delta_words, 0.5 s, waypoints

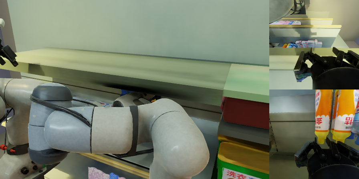R 113 375 1037, 52 11 84, -85 0 53, 46. L -582 202 942, 21 88 42, -90 1 43, 88. Camera 600, 0 32 95, 100 0 0

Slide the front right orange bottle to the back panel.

R away 1 close 40
